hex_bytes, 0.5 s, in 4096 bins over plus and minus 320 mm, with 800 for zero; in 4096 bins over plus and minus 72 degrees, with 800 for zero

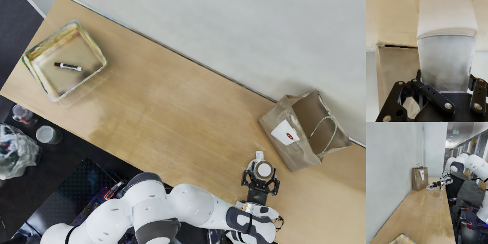R 316 1345 16, 29 28 92, -95 -2 31, 82. Camera 1408, -1 99 14, 100 1 0

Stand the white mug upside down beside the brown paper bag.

80D7F489C80280B802875
